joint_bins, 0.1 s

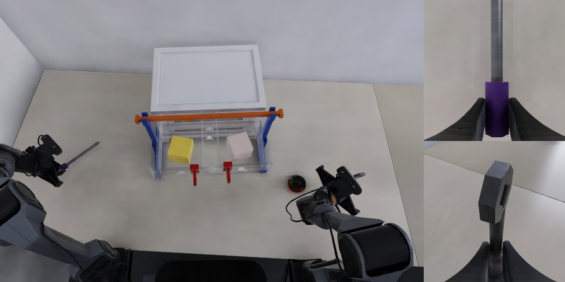R joints 8 92 -18 82 -56 -21, 265 -416 114, 51 -73 -46, -83 -56 -3, 10. L joints 44 108 -64 -17 49 101, 273 519 69, 20 -11 -97, -66 -75 -6, 19. Camera 10 -6 937, 41 2 -91, 5 -100 0

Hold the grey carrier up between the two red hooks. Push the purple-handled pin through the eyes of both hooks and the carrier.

132 125 128 129 127 125 0 125 122 133 130 126 126 0
